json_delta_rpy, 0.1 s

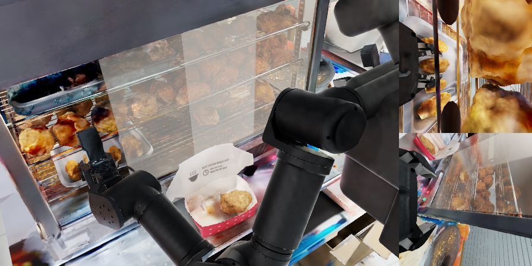R 279 -116 251, 86 38 -34, 41 -91 0, 106. L 467 539 194, 93 -5 -37, -5 -100 0, 47. Camera -325 627 851, 69 -37 -62, -52 -85 -7

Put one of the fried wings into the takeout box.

{"right": {"grip": 1.00}, "left": {"position": {"x": -0.1, "y": -0.6, "z": 0.1}, "grip": 0.31}}
